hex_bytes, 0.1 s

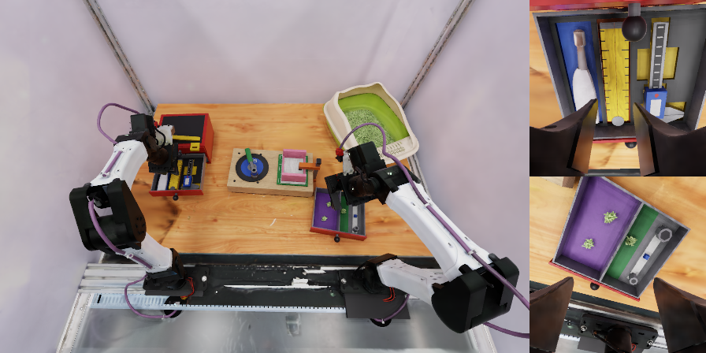R 244 718 331, -11 92 39, 96 0 29, 86. L -346 749 463, 2 92 40, 100 -1 -3, 40. Camera 854, -1 86 50, 100 2 0

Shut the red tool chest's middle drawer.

80080080080080080001779E8157C880585A7FBA93
